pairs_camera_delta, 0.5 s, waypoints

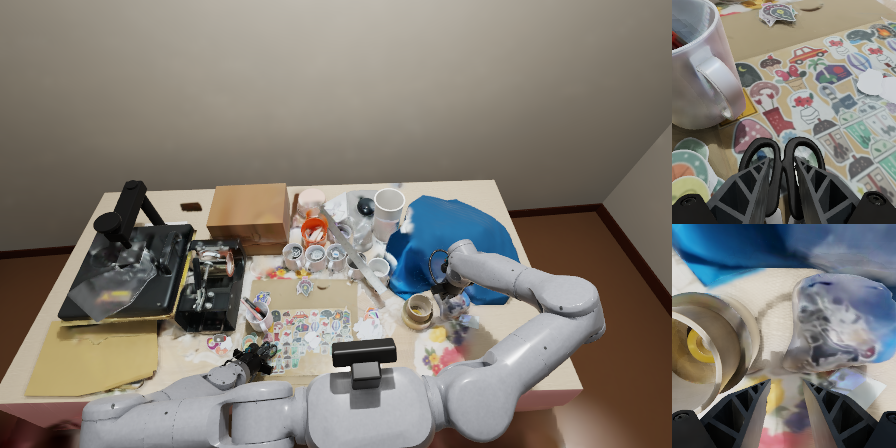R 379 256 1187, 3 62 78, 97 -21 13, 21. L -235 432 1173, 32 -9 94, 91 30 -28, 17. Camera 1214, -3 -62 -79

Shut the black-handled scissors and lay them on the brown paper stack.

R: position x=+0 y=+0 z=+0 rotation rx=-0.1 ry=+0.0 rz=+0.0 grip=+1 | L: position x=-147 y=+1 z=-2 rotation rx=-0.9 ry=-16.7 rz=-20.7 grip=-17
